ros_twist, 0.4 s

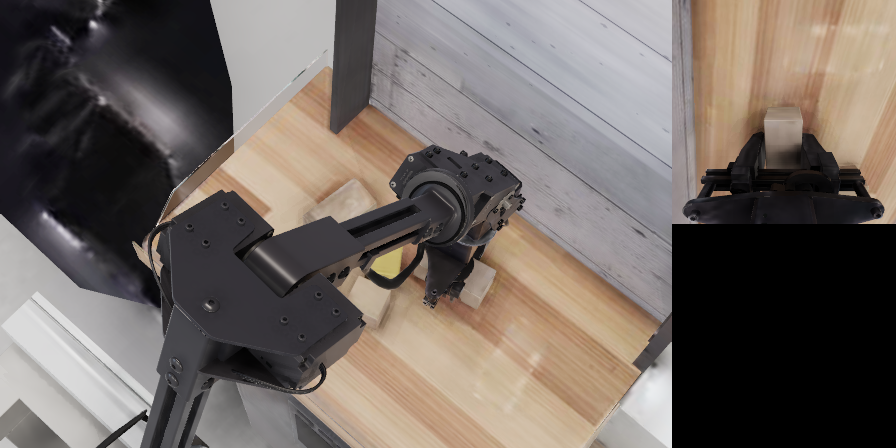R 323 -14 23, 1 -1 -100, -98 -19 0, 33. Camera 9 -165 877, 30 27 -92, 67 -74 0

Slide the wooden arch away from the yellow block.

twist: {linear: {x: 0.001, y: -0.003, z: 0.005}, angular: {x: 0.00, y: 0.00, z: -0.01}}
gripper: {position: 0.000}
